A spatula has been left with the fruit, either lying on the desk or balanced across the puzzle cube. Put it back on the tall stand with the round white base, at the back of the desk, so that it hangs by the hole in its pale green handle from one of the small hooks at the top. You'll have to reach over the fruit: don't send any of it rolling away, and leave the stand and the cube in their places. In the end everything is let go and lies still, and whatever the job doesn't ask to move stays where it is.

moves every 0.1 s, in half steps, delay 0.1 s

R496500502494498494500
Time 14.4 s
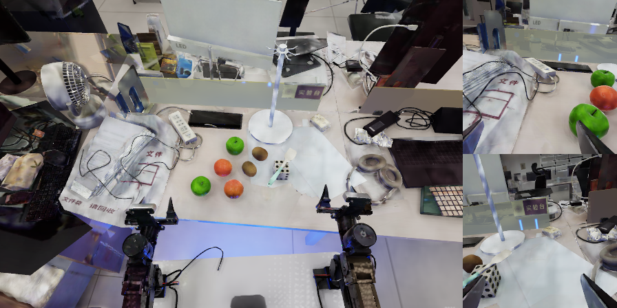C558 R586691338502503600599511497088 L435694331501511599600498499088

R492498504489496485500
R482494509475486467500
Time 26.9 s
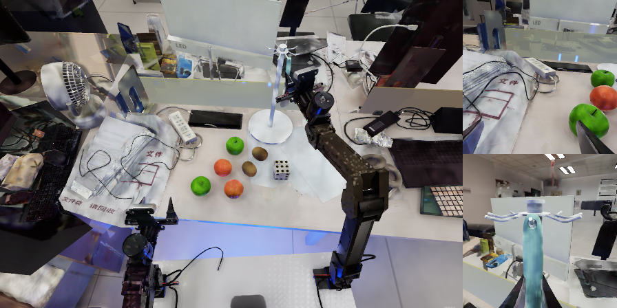C558 R546645424461480590592499539016 L435694331501511599600498499088

R498500508514502507490
R498500502506502502490
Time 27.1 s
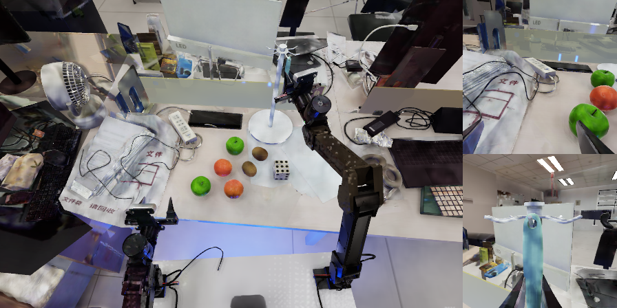C558 R546645425462473589592500539016 L435694331501511599600498499088

hold
hold
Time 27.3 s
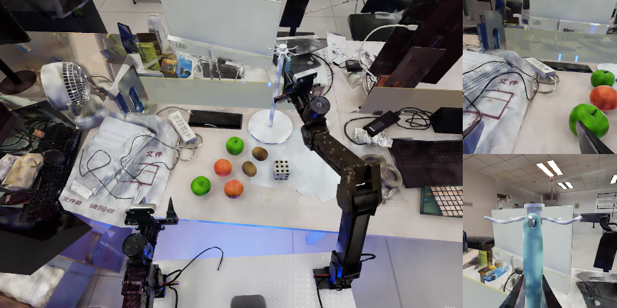C558 R546644425463471588592500539016 L435694331501511599600498499088

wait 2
R500502500500500500514
hold
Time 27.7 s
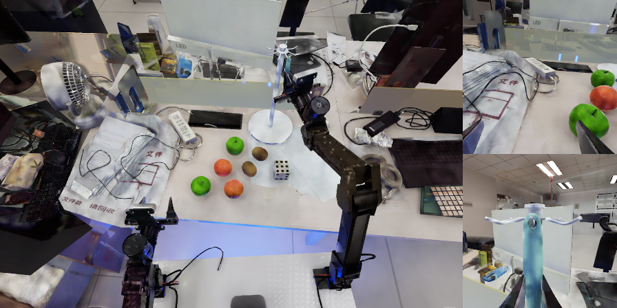C558 R546644425463471588592500539016 L435694331501511599600498499088

R500504500500500500513
R500506502
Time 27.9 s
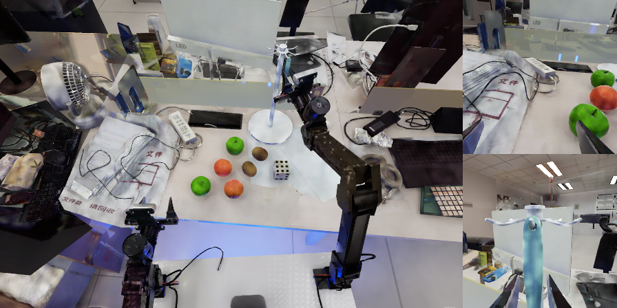C558 R546644425463471588592500539028 L435694331501511599600498499088

R502504500498500500513
R502504498498500500513
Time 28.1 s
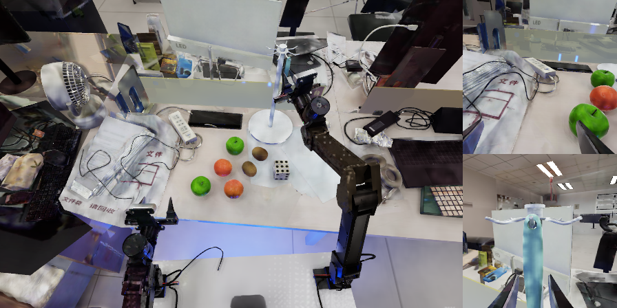C558 R546644425463471588592500539032 L435694331501511599600498499088

R505504488500500500510
R509500478
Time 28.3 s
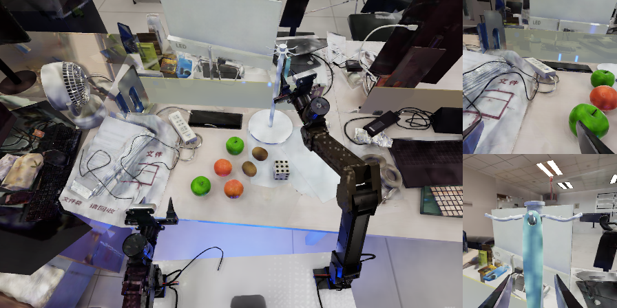C558 R546646425463472588592500539041 L435694331501511599600498499088

R520494453502500500509
R529490431504500500508
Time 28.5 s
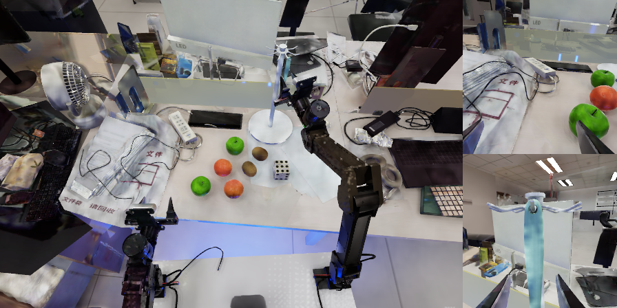C558 R546648423463473589592500539045 L435694331501511599600498499088

R534490421504498500511
R536494422504498500508
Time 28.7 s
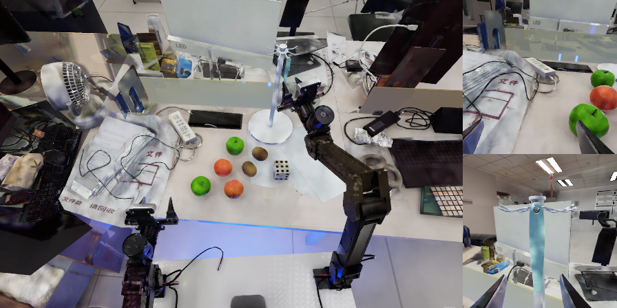C558 R549647416463473589592500539052 L435694331501511599600498499088

R525494443504498500507
R514494463
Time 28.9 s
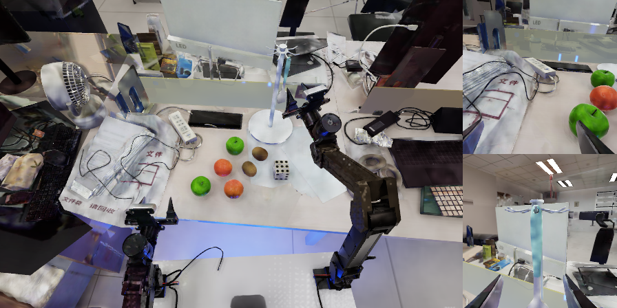C558 R552647409463472589592499539057 L435694331501511599600498499088

R505496480
R502494490
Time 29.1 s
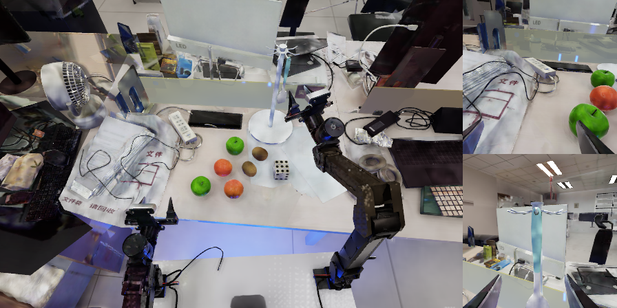C558 R553647406463472588592499539059 L435694331501511599600498499088

R502494496
R502494496
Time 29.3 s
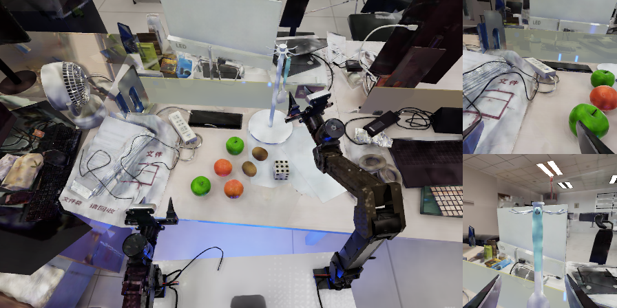C558 R553647406463472588592499539059 L435694331501511599600498499088

R500494498
R500494498
R500494498
R500496498
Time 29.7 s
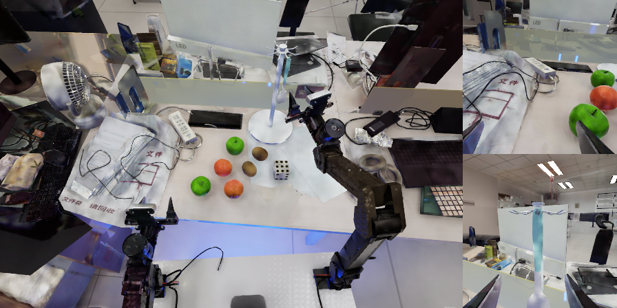C558 R553647406462472588592499539059 L435694331501511599600498499088

hold
hold
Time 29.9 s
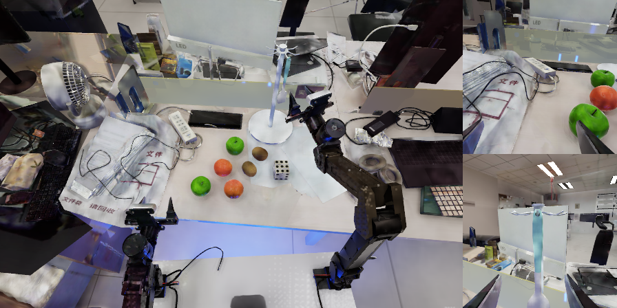C558 R553647406462471588592499539059 L435694331501511599600498499088

hold
hold
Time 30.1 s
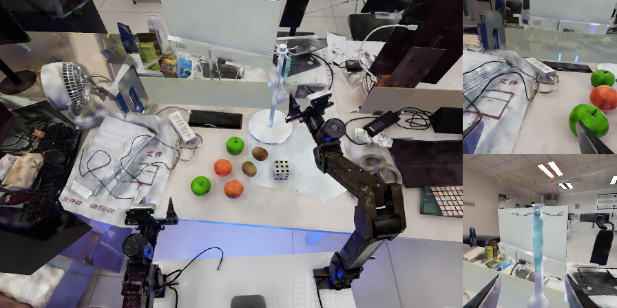C558 R553647406462471588592499539059 L435694331501511599600498499088

hold
hold
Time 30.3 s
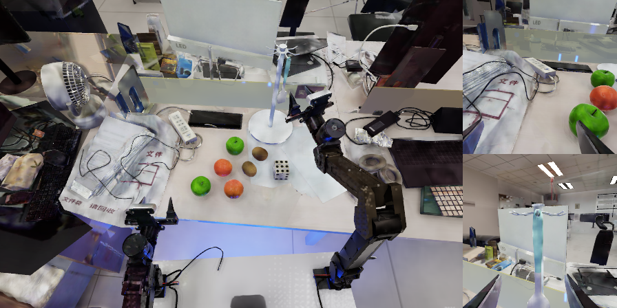C558 R553647406462471588592499539059 L435694331501511599600498499088

hold
hold
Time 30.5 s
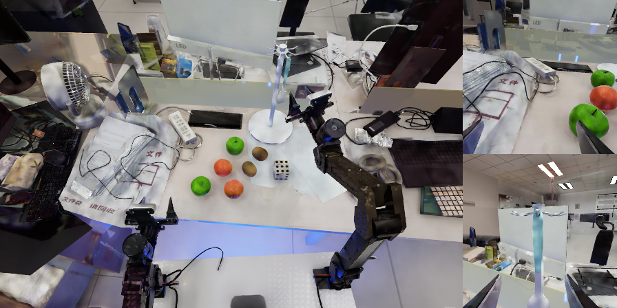C558 R553647406462471588592499539059 L435694331501511599600498499088

hold
hold
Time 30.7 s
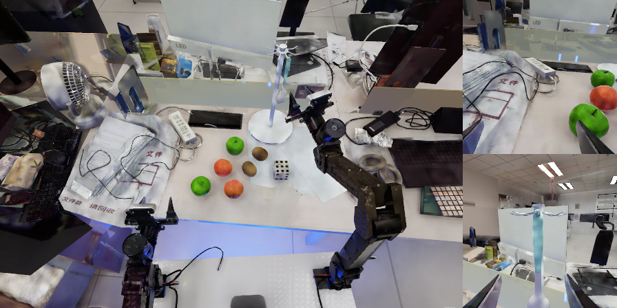C558 R553647406462471588592499539059 L435694331501511599600498499088

hold
hold
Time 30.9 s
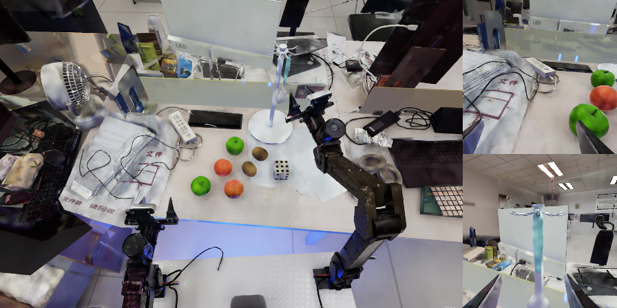C558 R553647406462471588592499539059 L435694331501511599600498499088

hold
hold
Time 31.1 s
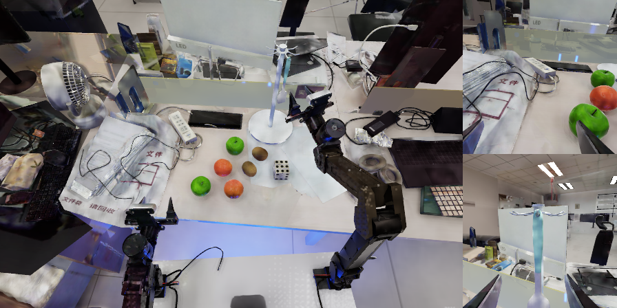C558 R553647406462471588592499539059 L435694331501511599600498499088

done
